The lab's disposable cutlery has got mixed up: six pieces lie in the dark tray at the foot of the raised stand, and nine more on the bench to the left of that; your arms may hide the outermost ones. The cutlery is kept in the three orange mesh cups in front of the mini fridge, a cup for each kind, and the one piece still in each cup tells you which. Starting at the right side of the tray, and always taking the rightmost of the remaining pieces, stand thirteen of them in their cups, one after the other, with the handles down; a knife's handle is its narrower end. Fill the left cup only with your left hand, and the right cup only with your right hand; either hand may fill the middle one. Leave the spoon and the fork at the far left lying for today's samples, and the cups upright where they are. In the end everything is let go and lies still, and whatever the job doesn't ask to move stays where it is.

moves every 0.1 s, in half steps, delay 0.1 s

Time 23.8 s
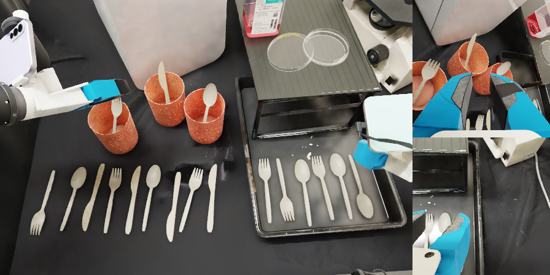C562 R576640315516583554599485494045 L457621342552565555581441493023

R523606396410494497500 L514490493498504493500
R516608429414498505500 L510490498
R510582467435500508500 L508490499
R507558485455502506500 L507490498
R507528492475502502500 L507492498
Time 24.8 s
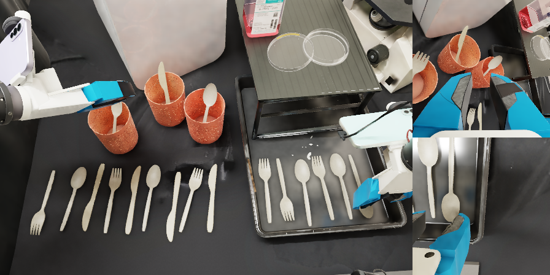C562 R579662301511599501599489504045 L459620341555564553579439492023

R504498495
R502500494
R501500496
hold
hold
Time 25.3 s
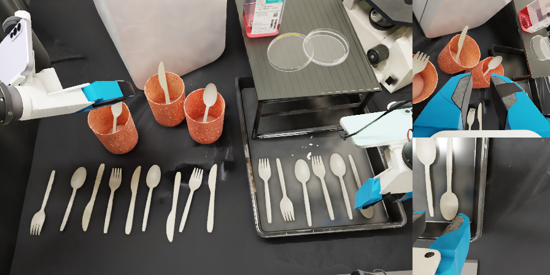C562 R579662300512599499599488504045 L459620341555564553579439492023

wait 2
R498518496490500502500
R497534492479500503500
R496548489469502505500
R497552492466502505500
R498544496476502503500
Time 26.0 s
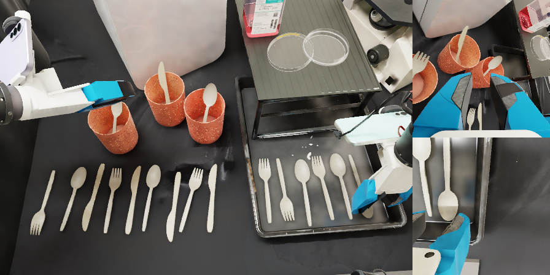C562 R579669299509598484600492505045 L459620341555564553579439492023

R500536497486502501500
R498526496
R498522499
R497520495503500500495
R496520486502500501495
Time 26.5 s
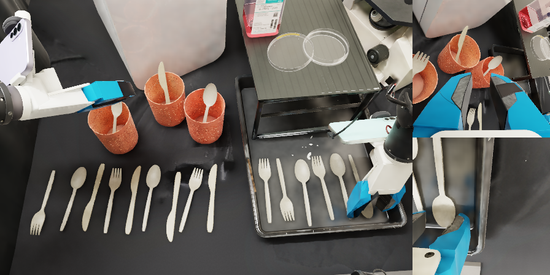C562 R579673298508597478600492505043 L459620341555564553579439492023

R496516486500498500490
R496514489500498500490
R496514486499500502490
R493514486499500502490
R490492487500500503490
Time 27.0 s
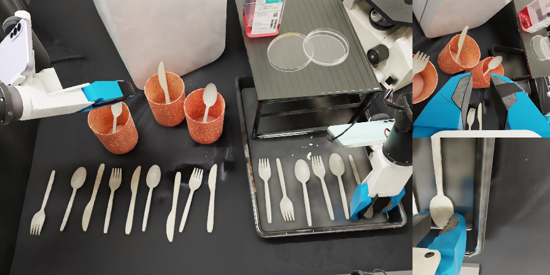C562 R579674297510597478599491506029 L459620341555564553579439492023

R490472487503500503490
R491442492525498498495
R491416498546496495495
R473402516565470498495
R453398531574444497505
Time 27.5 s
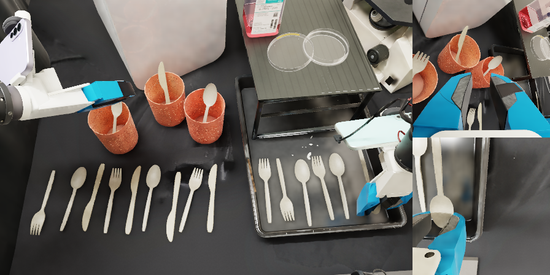C562 R579661299514599501599486507029 L459620341555564553579439492023

R427410548568416498500
R410422562559398493500
R399432574554388486500
R397434583554384480500
R394436583553386475500
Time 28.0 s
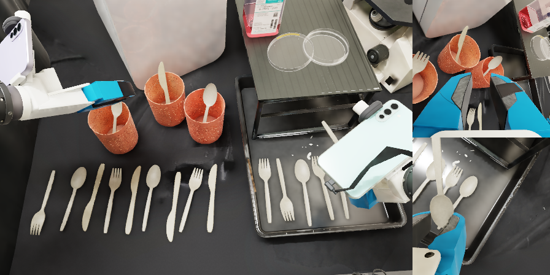C562 R563645309501589545573469560029 L459620341555564553579439492023

R393434585554388470500
R390432585560392464500
R389430584564394463500
R386426584568400458500
R386422584573404455500
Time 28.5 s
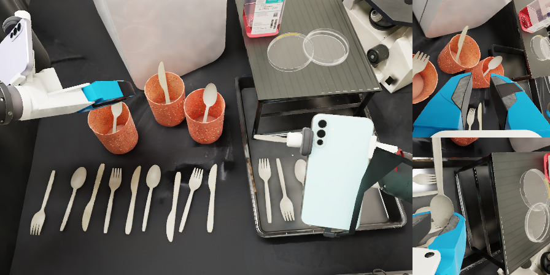C562 R542633325474571566503432574029 L459620341555564553579439492023

R384418585579412452500
R386420587581416448500
R388416588585428444500
R389414586591436441500
R393410585593448435500
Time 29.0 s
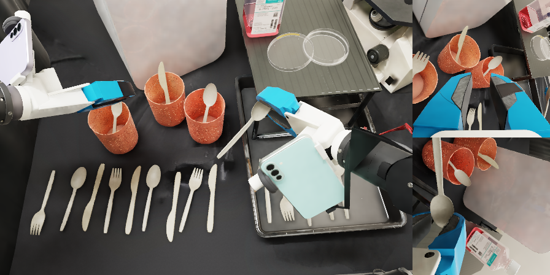C562 R516621340452549573442420515029 L459620341555564553579439492023

R399408584596456432500
R411408576589470439500
R438422560571484448500
R436422559575492440500
R436446559574502432500
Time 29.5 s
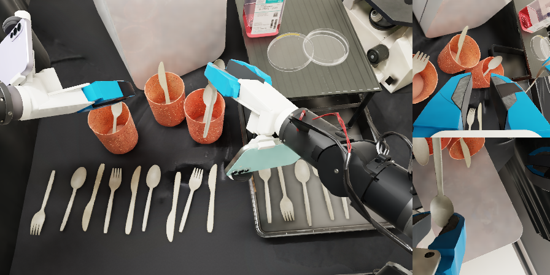C562 R496611352446530578419456461029 L459620341555564553579439492023

R438466563578510422500
R472500547555512445500
R501518527531510474500
R515508516515508495500
R515498507510506501500
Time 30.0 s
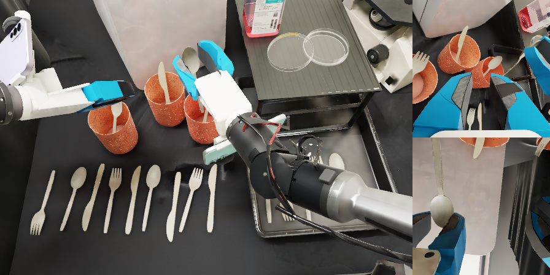C562 R486614359455522586411499454029 L459620341555564553579439492023

R513488506509506502500
R516484506507506501500
R515484505507504501500
R515486505506504500500
R512486505504504501500
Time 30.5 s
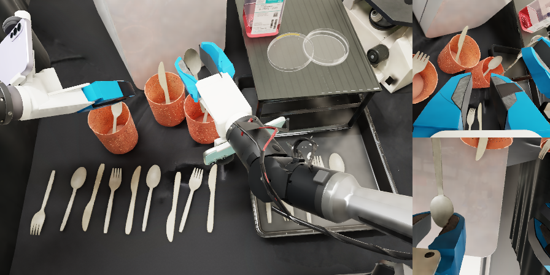C562 R487614360456520587411500455029 L459620341555564553579439492023

R509488502
R506490502
R504494501
R503496500
hold
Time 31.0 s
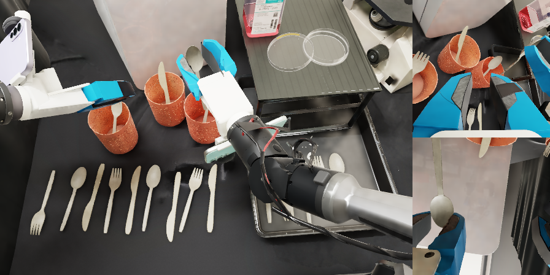C562 R488613360456519588410500456029 L459620341555564553579439492023

hold
hold
hold
hold
R501522498
R503542497
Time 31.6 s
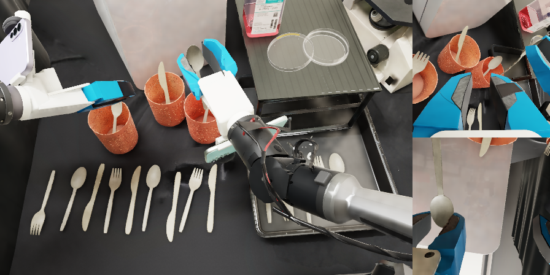C562 R489613360457518588410500456029 L459620341555564553579439492023

R502580494
R497610492
R495616490
R494606489
R494576492
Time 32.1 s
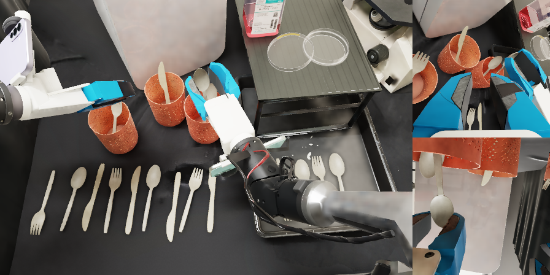C562 R491634359458519589410501457029 L459620341555564553579439492023

R492556493
R492530493502498501515
R492516493502498501515
R494510495500498500508
R497510495
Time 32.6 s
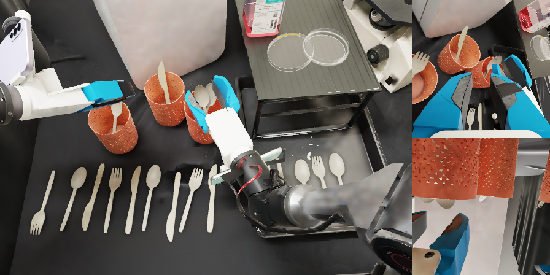C562 R491637358458517589410501457043 L459620341555564553579439492023

R504504477
R513498461
R527486428490496505500
R540480405485494505500
R548508404461490514500
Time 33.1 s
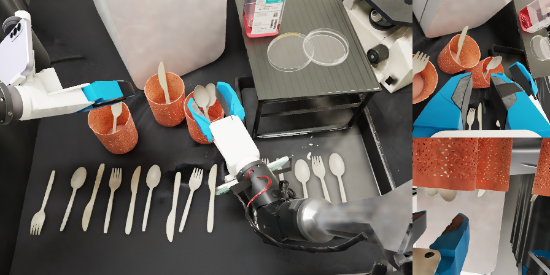C562 R494633348455518588411497455043 L459620341555564553579439492023

R553542414441490520500
R557568430431494519500
R563578438429498515500
R582578454432504502500
R595576463437506491500
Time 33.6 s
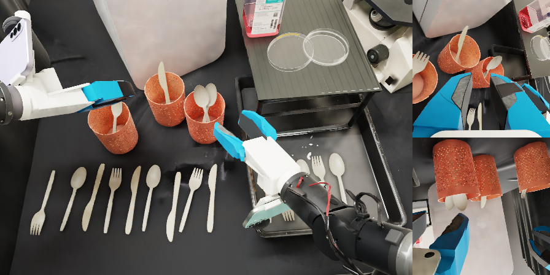C562 R508641335451545574413467462043 L459620341555564553579439492023

R616564473443508475500
R632552479445508463500
R656546481443510456500
R670542480441514455500
R674546473437516459500
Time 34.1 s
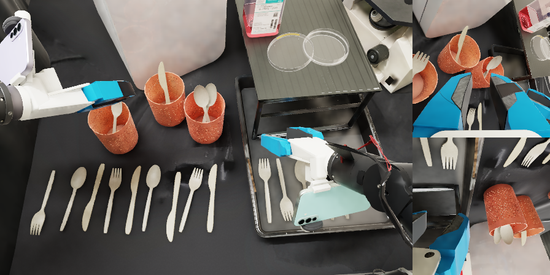C562 R536649333470578555404476482043 L459620341555564553579439492023

R675546466436516464500
R659560462440514472500
R640572462446512480500
R587576472465508488500
R542574478478504495500
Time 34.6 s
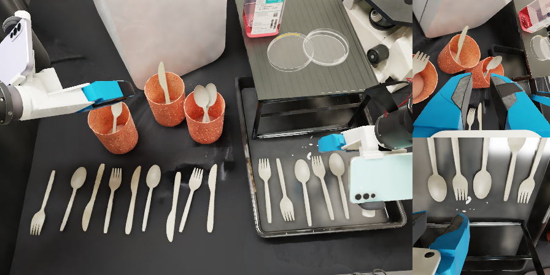C562 R566661329491596525400491498043 L459620341555564553579439492023

R515548486490500497500
R508530491493500499500
R507516492
R505514491
R505512491
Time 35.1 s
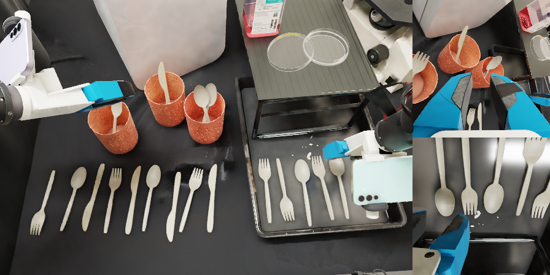C562 R567665328491597524400492498043 L459620341555564553579439492023

R505510491
R504508493
R502506494
R501504496
R501502496
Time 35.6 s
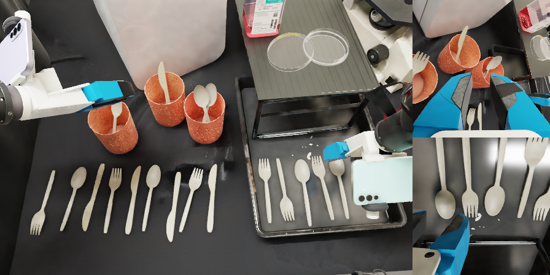C562 R568666328491597522400491499043 L459620341555564553579439492023

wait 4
R503518500
R507536501
R507542501501500498500
R505536507
R502526507
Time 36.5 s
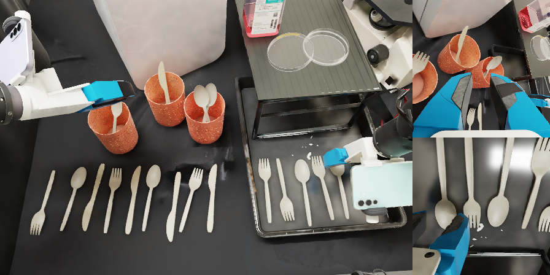C562 R569672326492598520400492498043 L459620341555564553579439492023

R498520506
R497516503503500500495
R497512500502500501495
R497514497502500501490
R495514496502500501490
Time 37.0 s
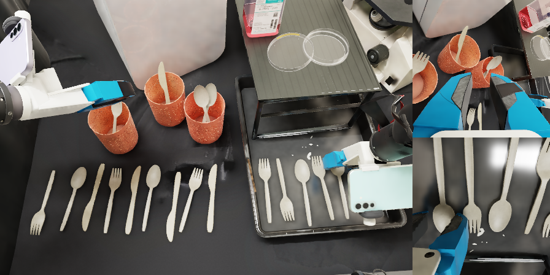C562 R569674326492597521400492497035 L459620341555564553579439492023

R498514496500502500490
R501516493500502500490
R501496493498502499490
R502474494498502499495
R491434495503496500495
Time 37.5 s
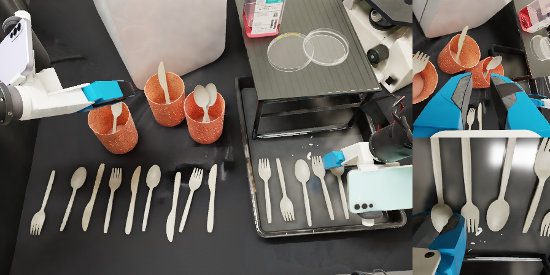C562 R569674326492597521400492498030 L459620341555564553579439492023

R477392502510490501495
R440368514527474502505
R408366518540458503500
R380372520551446505500
R364376526557444510500
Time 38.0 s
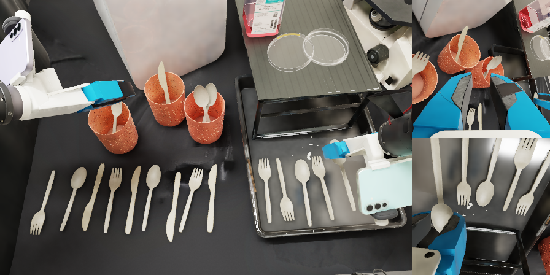C562 R558651328487592536403495477030 L459620341555564553579439492023

R357380528561446512500
R356384532564450515500
R357384543563460522500
R359384553562468527500
R362386566557480535500
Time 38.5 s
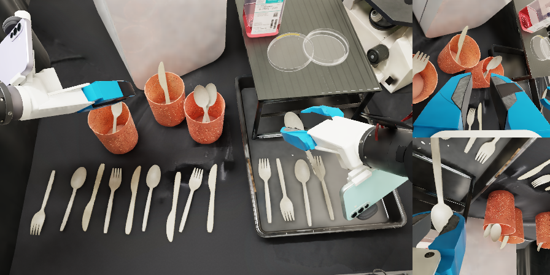C562 R527629335459567562418503442030 L459620341555564553579439492023

R368386574553490540500
R373390583547500540500
R379396589541508541500
R386404589538520535500
R393404590538528533500
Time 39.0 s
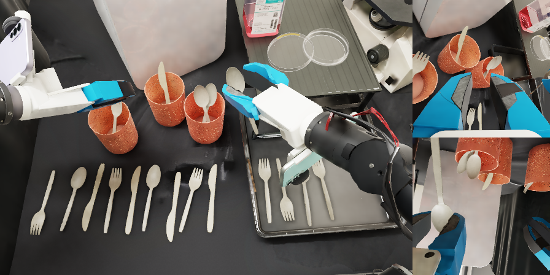C562 R498613351446536576419501441030 L459620341555564553579439492023

R421434580534534524500
R444466568530536520500
R473500540520524514500
R489516519512514510500
R498506506508506507500
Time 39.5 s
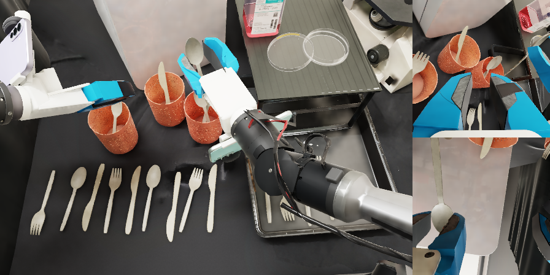C562 R488612361457521588411501455030 L459620341555564553579439492023

R499498502506502505500
R498488499505500504500
R498486499505500504500
R500486500
R500486500
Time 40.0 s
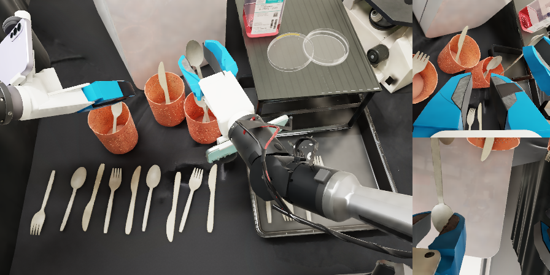C562 R489614361457520588410502456030 L459620341555564553579439492023

R500488500
R500492500
R500494500
hold
hold
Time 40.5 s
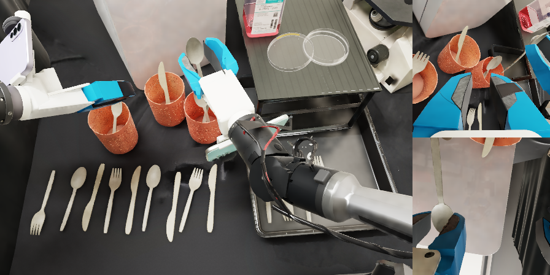C562 R489613361457518588410501456030 L459620341555564553579439492023

hold
R501522496
R501546493
R502586491499500502500
R502618489497500503500
R502620489
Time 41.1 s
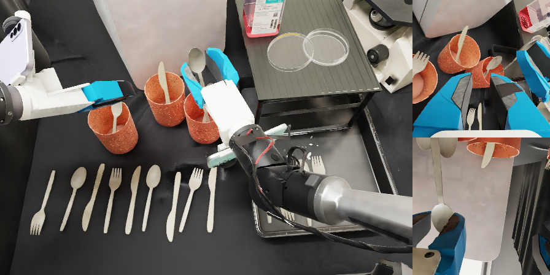C562 R490624360458518589410501457030 L459620341555564553579439492023

R500610487
R501578490
R502554494502500504500
R503528497500500503514
R503512497500500503514
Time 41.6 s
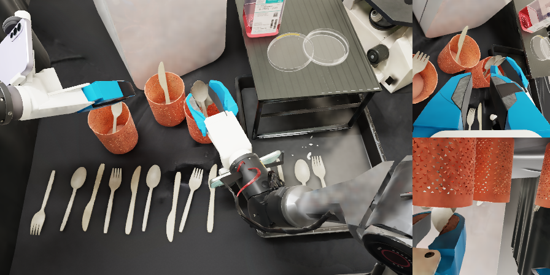C562 R490641358457519588410499456035 L459620341555564553579439492023

R504504498500500500508
R504504498
R513498482
R519490466
R535478435493500505500
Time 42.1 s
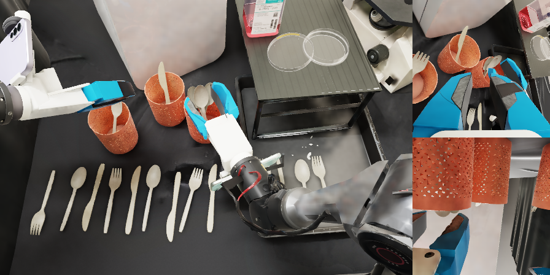C562 R490641354455519587411499455043 L459620341555564553579439492023

R549470413487500510500
R560498415463500516500
R564530426443498520500
R566558441434498515495
R570570447434498509495
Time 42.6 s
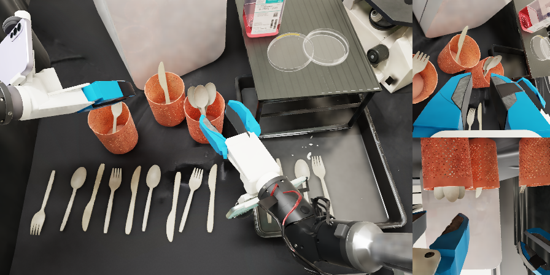C562 R501637339451531581413477456041 L459620341555564553579439492023

R577572453438502499490
R584570454441502492490
R593560456443502483490
R602548455444504479491
R622542450441508470495
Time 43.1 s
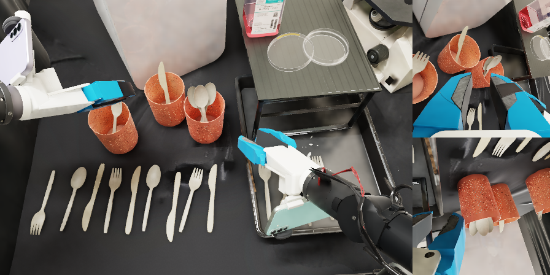C562 R519650331457564564410466472023 L459620341555564553579439492023

R642542442438510465500
R652540430435512465500
R654538422434512470500
R635550416441502473500
R617558416450494475500
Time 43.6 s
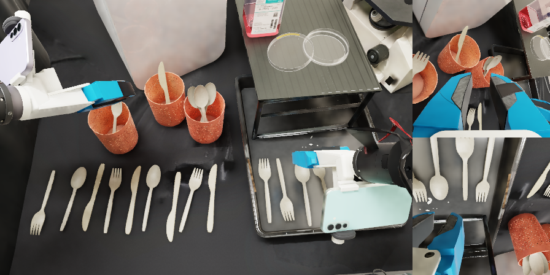C562 R551657320480592534402481493022 L459620341555564553579439492023

R568564440468490485500
R530562465482492493500
R506544481491496498500
R498524490
R497508495
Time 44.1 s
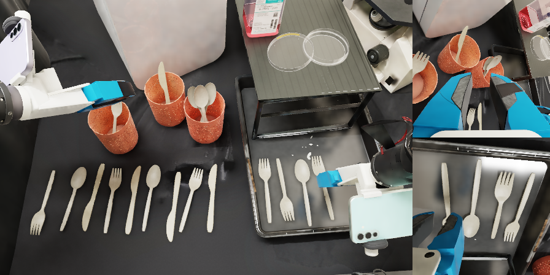C562 R559666313486596522401487491022 L459620341555564553579439492023

R497506495
R495506493
R495506493
R495504493
R497504495
R497502495
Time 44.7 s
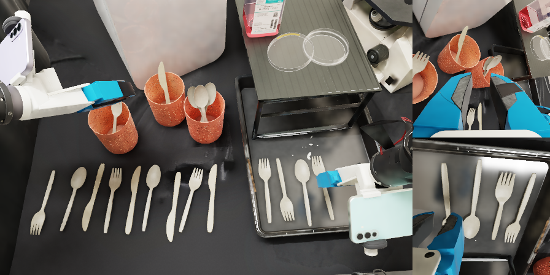C562 R559667313486597521401487491022 L459620341555564553579439492023

R497502495
R498502496
hold
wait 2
R500516500 L515494489503506503500
R500534500 L531488476503512505500
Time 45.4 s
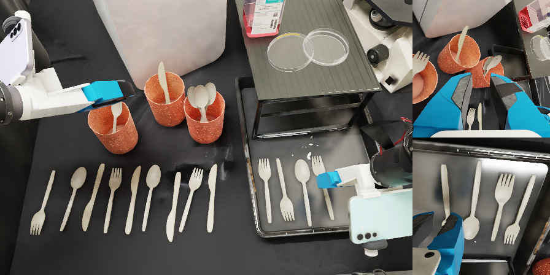C562 R559667312485597520401487491022 L459620341555564553579439492023

R502540501 L561476450509524508500
R503534508 L587466427512536510500
R503524508 L606480425508540507500
R502518507 L616504436499540502500
R502514501503502500495 L592522463494530498500
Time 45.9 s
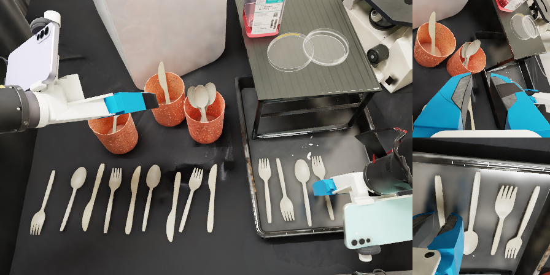C562 R559674311485597519401486491022 L476616330564564543576441473023

R501514498503502500495 L567532486491518498500
R500516497502502501491 L536524502494508498500
R498516493500500500492 L517512504
R495516493500500500494 L506502505
R497516492499500502495 L506500502
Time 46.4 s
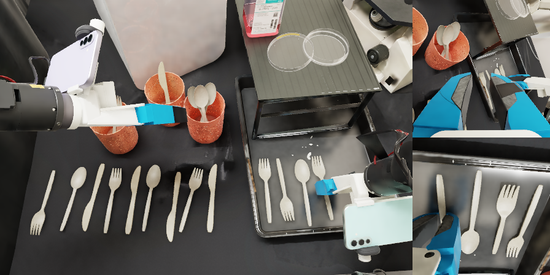C562 R559674312485597521401486491008 L484620328568565535573439470023

R499492492498500499495 L504502501
R498468490498500499495 L504502501
R480426501500488503495
R465384520503472505505
R416380539518444516500
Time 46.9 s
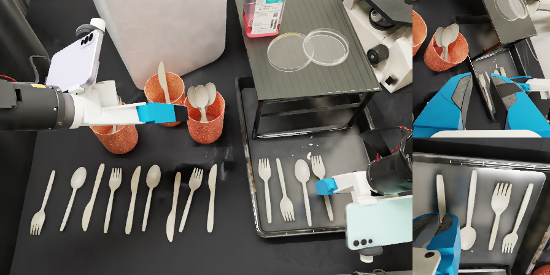C562 R557666312482596519402484487008 L484620328568564535573439469023

R372396545528422526500
R333414538538416538500
R318422534545420546500
R314424532545436555500
R315424534544450559500
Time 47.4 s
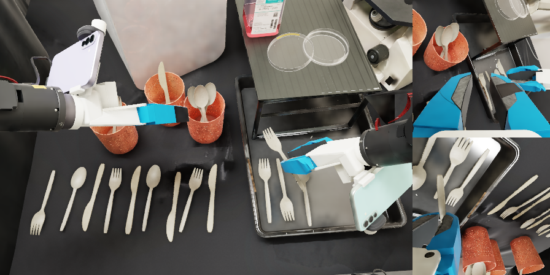C562 R526649320447582523429471436008 L484620328568564535573439469023

R328424534539466562500
R340422539536478563500
R378434535528490550500
R407446525520496538500
R449466517513498522500
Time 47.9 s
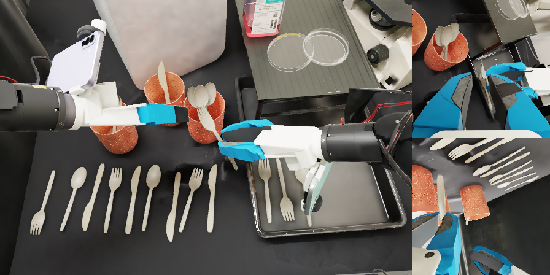C562 R497637326417549526453464419008 L484620328568564535573439469023

R475482508508500509500
R490492502
R496496499
R494494498
R494494498
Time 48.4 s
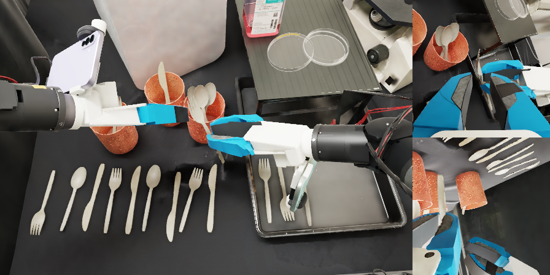C562 R494635327416546528454464419008 L484620328568564535573439469023

R496494499
R498496499
hold
hold
R500498500500498500490 L515516510500502500500
R498498499 L531532522498504499500
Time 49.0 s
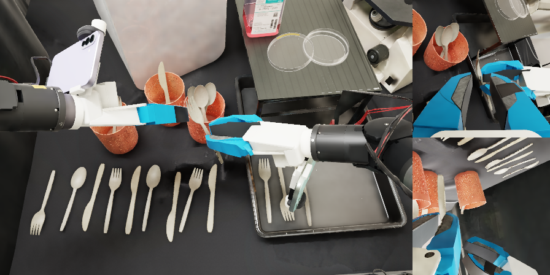C562 R494635327415545528454464419007 L485621328568564535573439469023

L537538527
L535538527498504499500
L521522518500502500493
L511510509500502500493
L505502504500500500488
